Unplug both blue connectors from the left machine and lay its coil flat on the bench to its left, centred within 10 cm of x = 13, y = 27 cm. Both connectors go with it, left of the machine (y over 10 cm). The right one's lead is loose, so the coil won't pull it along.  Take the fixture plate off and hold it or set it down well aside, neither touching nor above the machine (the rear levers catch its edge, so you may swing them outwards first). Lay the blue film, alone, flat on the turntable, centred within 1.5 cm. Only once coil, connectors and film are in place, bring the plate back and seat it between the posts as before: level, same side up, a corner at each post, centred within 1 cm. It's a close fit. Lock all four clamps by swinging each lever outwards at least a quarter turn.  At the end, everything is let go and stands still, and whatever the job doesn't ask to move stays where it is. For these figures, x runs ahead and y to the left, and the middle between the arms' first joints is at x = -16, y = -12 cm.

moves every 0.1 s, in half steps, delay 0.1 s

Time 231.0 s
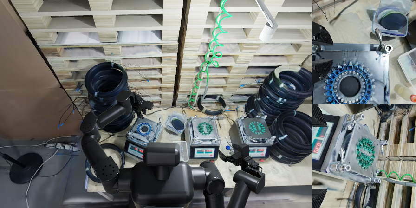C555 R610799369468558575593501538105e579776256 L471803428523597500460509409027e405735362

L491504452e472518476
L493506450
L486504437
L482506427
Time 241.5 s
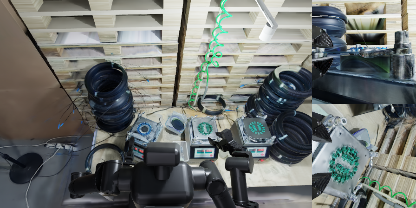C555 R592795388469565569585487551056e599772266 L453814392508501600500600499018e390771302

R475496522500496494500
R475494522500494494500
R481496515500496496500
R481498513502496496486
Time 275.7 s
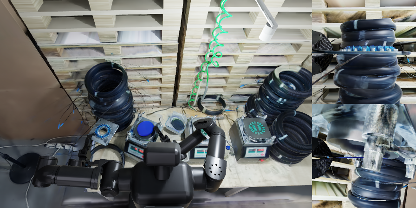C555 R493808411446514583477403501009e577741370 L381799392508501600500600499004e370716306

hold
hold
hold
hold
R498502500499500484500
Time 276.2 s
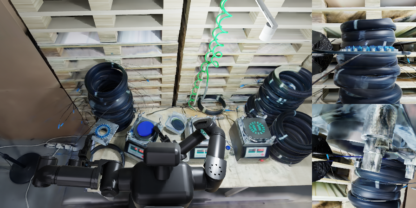C555 R493808411446514583477403501011e576740371 L381799392508501600500600499004e370716306

R498506500496500468500
R490500499498498464500
R490498501500498464500
R490498501498498464500
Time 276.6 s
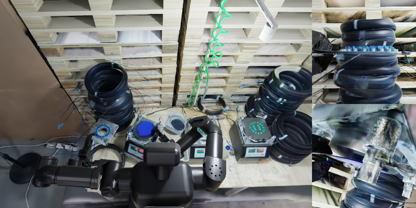C555 R493811411453529583453412504011e568735373 L381799392508501600500600499004e370716306

R492498500498498464500
R494496500500498464500
R496496498498498464500
R506486500501498484500
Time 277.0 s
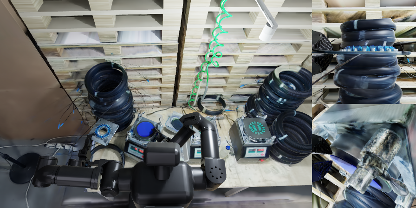C555 R493812410462544581431428507011e558728376 L381799392508501600500600499004e370716306

R514474503504498502500
R528484496500502506500
R522482495500500506500
R518480495500500506500
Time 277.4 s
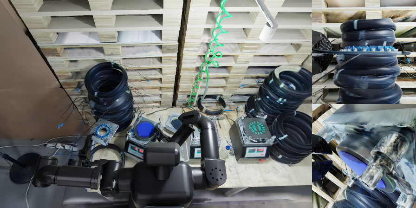C555 R496808410460541582433426504011e558724376 L381799392508501600500600499004e370716306

R518476493500500508500
R517476491498500508500
R517476491498500508500
R515474491500500508500
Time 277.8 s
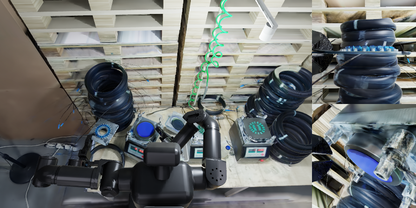C555 R499803409458539582437422504011e564722376 L381799392508501600500600499004e370716306

R515476491500500508500
R515476491500500508500
R515478491500502508500e512478499
R517482489500502506514e506478500
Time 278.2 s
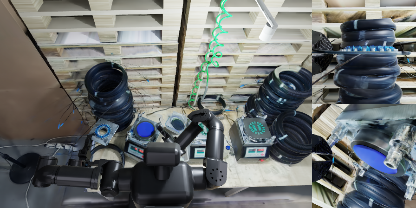C555 R502799407456536582441419504011e569721375 L381799392508501600500600499004e370716306

R515478491502500504514
R521484487500500502510
R519484485
R519484485500500504500
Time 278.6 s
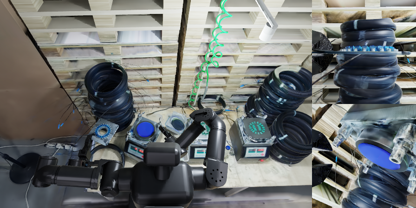C555 R506795404455534583443418504024e573718375 L381799392508501600500600499004e370716306

R519484483e518484495
R523486483498500502500e514480497
R517482487500498504500
R521484485500500504511
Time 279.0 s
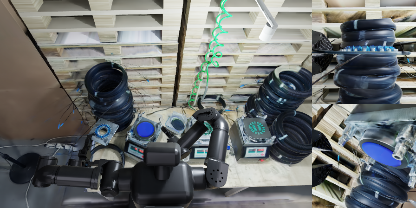C555 R509791401454533582446416503024e576717374 L381799392508501600500600499004e370716306

R521486485498500502511
R519486483498500502508e510482495
R521482485500500504500
R521484485
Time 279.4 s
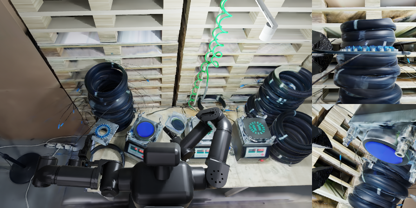C555 R513788398453532582448415503035e581715372 L381799392508501600500600499004e370716306

R523484485
R519486483500500504500e525500490
R519484485
R513494489
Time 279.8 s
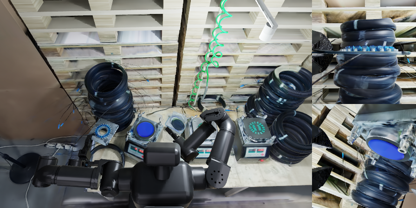C555 R517785395452530583450414503035e585714371 L381799392508501600500600499004e370716306

R504498496
hold
hold
hold
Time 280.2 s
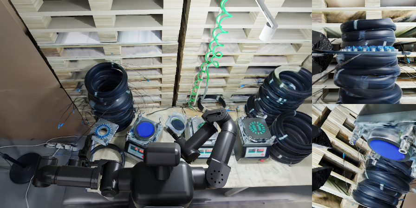C555 R518784395452530583450414503035e587715370 L381799392508501600500600499004e370716306

L530496506500500502497
L559492510502500504497
L577490515502500502497
L553494511
L551492509502500502497
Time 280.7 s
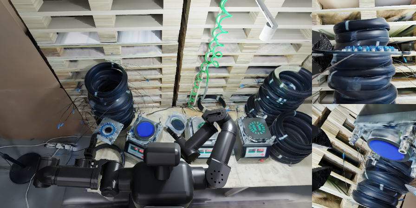C555 R518784394452531582450414503035e587715370 L392798394507500600498600500004e370719306

L561492512
L579490515502502502497
L553490511
L551492511504500500497
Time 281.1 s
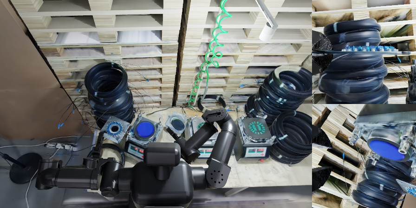C555 R518784394452531582450414503035e587715370 L402797396507500600494600501004e370723305

L563494514504500504497
L579488513504502502497
L551488511
L551490511504500502497
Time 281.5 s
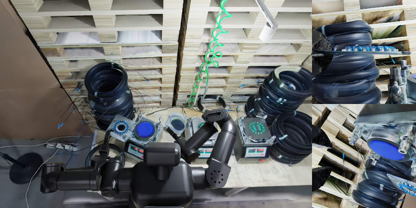C555 R518784394452531582450414503035e587715370 L415796398508498600492600502004e371734302

L563492514504500506497
L579492513504500502497
L551496507
L549496509504500502497
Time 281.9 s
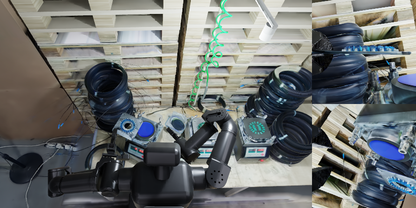C555 R518784394452531582450414503035e587715370 L427795401508497600488599504004e375747300

L563496514504500508497
L577498513504500506497
L549498509e530556498
L545502507504500504497e532552498
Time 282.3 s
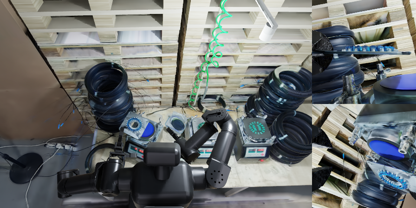C555 R518784394452531582450414503035e587715370 L439795404508495600484598506004e381759301

L547504507504498506497
L552508505502500504497
L542504505504500504497
L524500505
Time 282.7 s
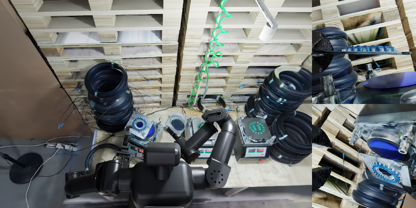C555 R518784394452531582450414503035e587715370 L447797405508493599479597508004e386767302

L518504499
L514508495
L516510493e517520485
L514506493e515516483
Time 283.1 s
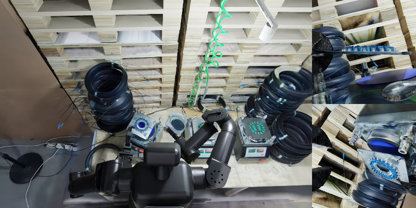C555 R518784394452531582450414503035e587715370 L450799405508493599479597509004e389770302

L508506496
L506506496
L508506496
L510508495
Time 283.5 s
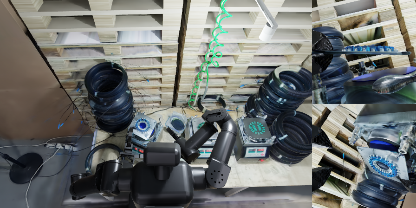C555 R518784394452531582450414503035e587715370 L451800405508492599479597509004e391772300

L508510494
L506510494
L506508494
L506508494
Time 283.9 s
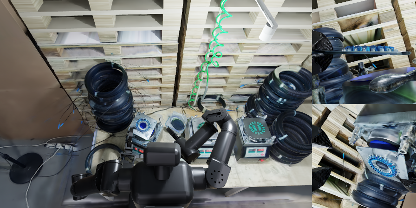C555 R518784394452531582450414503035e587715370 L452800405508491599479597511004e392773300

L504510494
L502508496
hold
L498494502
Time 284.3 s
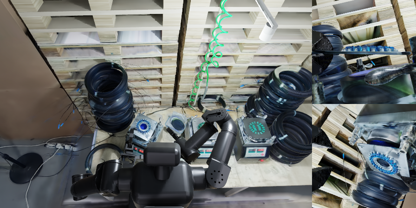C555 R518784394452531582450414503035e587715370 L452802404508493599479597509004e392773300

L500494502
L500494502
L500494502
L500496502
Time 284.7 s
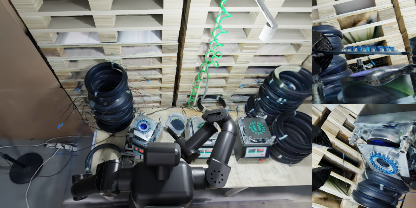C555 R518784394452531582450414503035e587715370 L452802404508493599479597509004e392774300

L500496500
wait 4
L504508500
L508520498
L512524495
L514522493
L513520491
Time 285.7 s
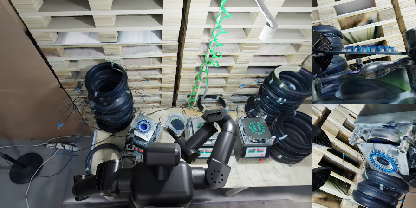C555 R518784394452531582450414503035e587715370 L454804404507492599479597510004e394775300

L511520491496502496497
L506528494493502488497
L502532498491500483497e505504478
L500524500491500483496
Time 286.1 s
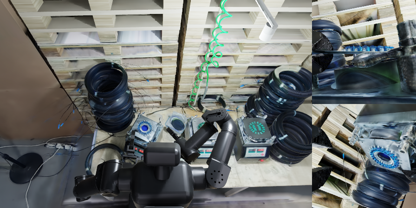C555 R518784394452531582450414503035e587715370 L454808403507494600485599507004e395776298

L502522498491502485497
L502514498496502492497
L504512496496502492497
L504514496495502490497
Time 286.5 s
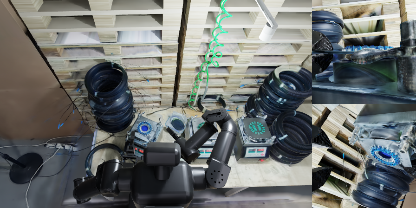C555 R518784394452531582450414503035e587715370 L454811403507498600493600503004e395776296

L502514498495502490497
L502512498496502494497
L502512498
L502516496496500494496
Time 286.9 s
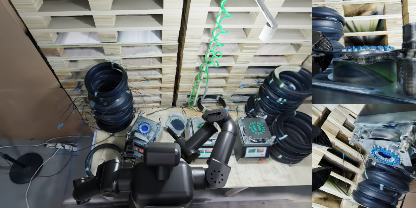C555 R518784394452531582450414503035e587715370 L454812404507498600496600502005e395776296

L500518496494500494496
L498518498494502494496
L498518498494502496496
L500516496
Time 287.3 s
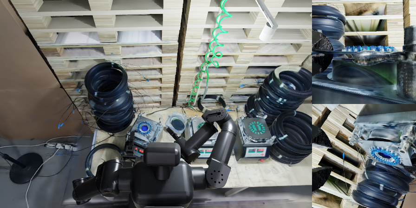C555 R518784394452531582450414503035e587715370 L453812404508498600500600502004e395776295

L500516496
L500516496
L500516496
L500514496
L500512496
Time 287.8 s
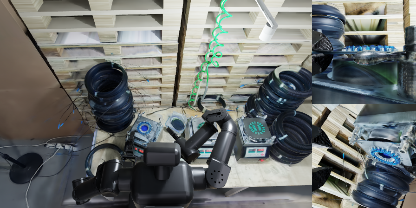C555 R518784394452531582450414503035e587715370 L453813404508499600500600501004e395776295

L500512496
L500510496
L500508498
L502508498
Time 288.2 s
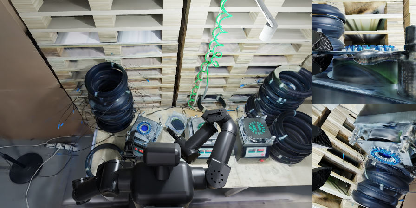C555 R518784394452531582450414503035e587715370 L453813404508500600500600500005e395776295

L502506498
L500504498
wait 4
L502502496
L502502494
L502502492
L500500492
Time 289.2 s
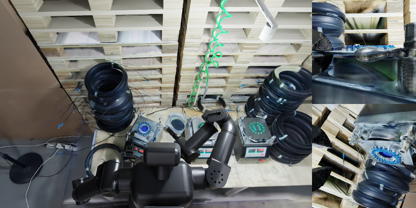C555 R518784394452531582450414503035e587715370 L453814403507500600500600500005e395776295

L500500494
L500496498
L500496498
L500496498
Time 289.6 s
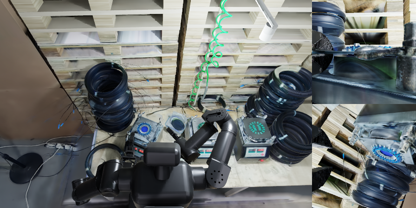C555 R518784394452531582450414503035e587715370 L453814403508501600500600499005e395775295

L500496498
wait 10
L500496500502500500516
L502496502502500500516
L501494488502500500513
L499494476502500500506
L499498480
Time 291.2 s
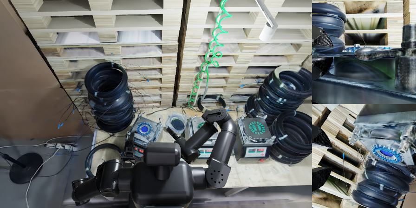C555 R518784394452531582450414503035e587715370 L453814400508500600500600500018e394775294

L499500484
L499500480
L499498480
L499496484
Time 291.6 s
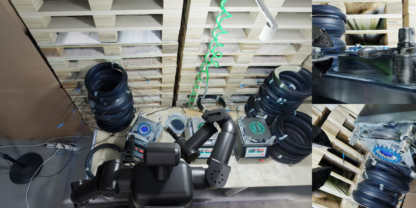C555 R518784394452531582450414503035e587715370 L453815396508501600500600499019e394774291

L499494488
L500492492
L500492492
L500490492
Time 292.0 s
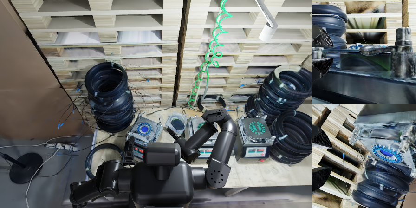C555 R518784394452531582450414503035e587715370 L453815393508501600500600499019e393773290

L500490492
L500490498
L500492502
L500490504
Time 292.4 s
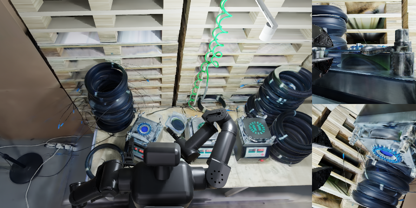C555 R518784394452531582450414503035e587715370 L453815392508501600500600499019e393773289

L500490504
L500492504
L500492504
L500494504
L500494504
L500496502
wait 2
L502494496484504503500
L503490490470508504500
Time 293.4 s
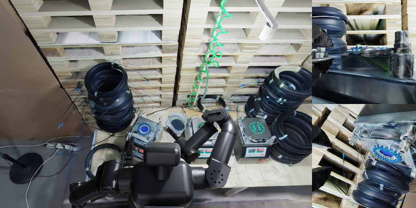C555 R518784394452531582450414503035e587715370 L453815392508506599499600494019e391771290

L507484486466510504500
L507488486466510504500
L507486486466510504500
L507486486466510504500
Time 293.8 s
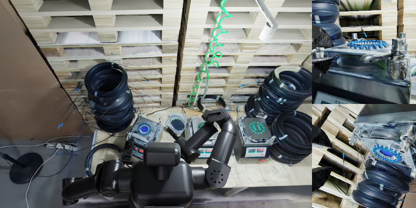C555 R518784394452531582450414503035e587715370 L453813389514532594494595469019e383762294

L509484487468510504500
L509486491468510504500
L510488493466510504500
L510486495466512504500
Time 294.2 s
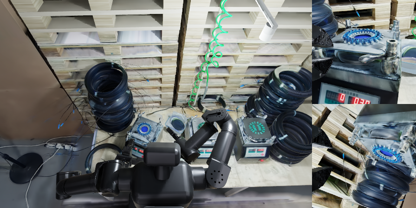C555 R518784394452531582450414503035e587715370 L455812386519553583489585448019e378754299

L512482501468510504500
L512482505470510506500e495488524
L514484507470510504500
L512486507470510504500
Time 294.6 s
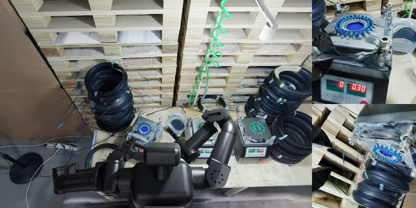C555 R518784394452531582450414503035e587715370 L458811384522576561480565426019e376750306

L515484509470510504505
L515484511470508504505
L515484513470508506505
L515488511470510506500
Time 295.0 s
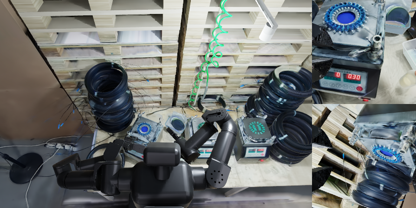C555 R518784394452531582450414503035e587715370 L460810383523588541473546415023e378751313

L515488513470510504500e529530548
L511488513468508504500e533528550
L507492512484502501500
L507494512488502503500
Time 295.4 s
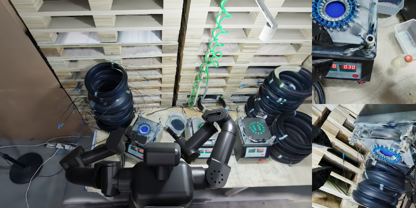C555 R518784394452531582450414503035e587715370 L463808384522596518466525409025e384757324

L510498499476506503500
L510496503478506501500
L508496505480506503505
L510498501476506503505e517480551
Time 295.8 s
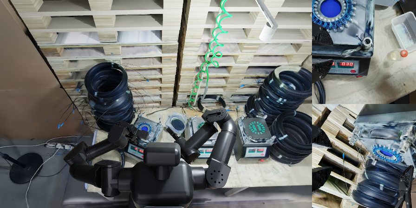C555 R518784394452531582450414503035e587715370 L465807384521598504462511408025e387758330

L510498501478506503500e513472551
L500496508490504505500
hold
hold
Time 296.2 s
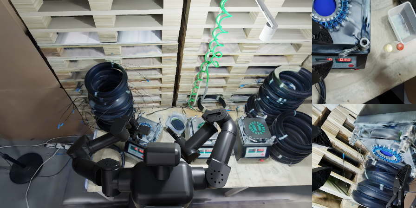C555 R518784394452531582450414503035e587715370 L466806384519598492459501409029e390755338

L500502496
L500502496
hold
hold
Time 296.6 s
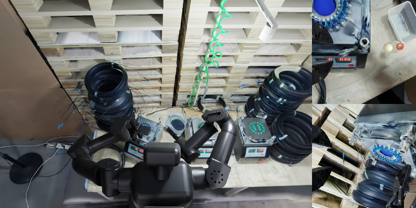C555 R518784394452531582450414503035e587715370 L466807384519598491459500409029e390755338

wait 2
L502522498
L504542496
L507544490
L511538487e498496502
L515524481e498490506
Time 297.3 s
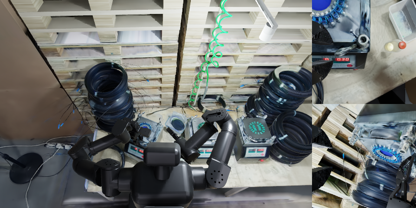C555 R518784394452531582450414503035e587715370 L468813383519598491458500409029e391757337

L513512477
L518510463
L523506451
L535506442
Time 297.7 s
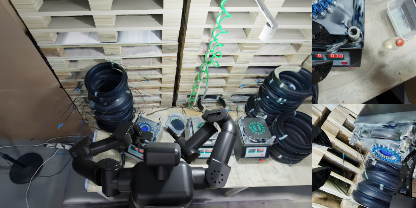C555 R518784394452531582450414503035e587715370 L471816377518598492460500409029e391757338

L543504443
L545502455e522502527
L544500469e524496535
L523496491
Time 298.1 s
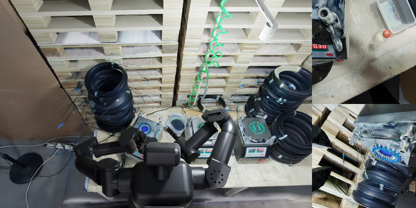C555 R518784394452531582450414503035e587715370 L479817368518598491459499409029e394758340

L510498495
L475496514
L448494529
L432494540
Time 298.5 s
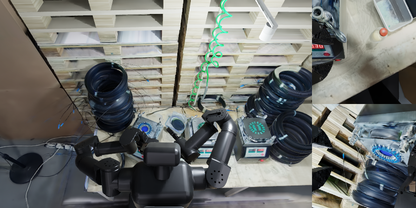C555 R518784394452531582450414503035e587715370 L476816369519598490457499410029e392756339

L432498538
L432498536
L432500534
L430500534
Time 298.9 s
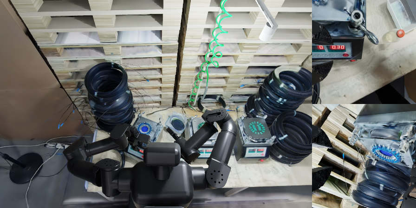C555 R518784394452531582450414503035e587715370 L464816375519598490458499409029e385751333

L430500534
L434500534
L457500523
L465502516
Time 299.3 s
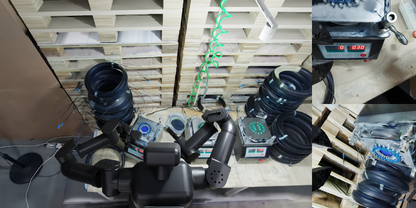C555 R518784394452531582450414503035e587715370 L451816381519598491458499409029e379744328

L465502512
L461500514
L471500512
L481500509
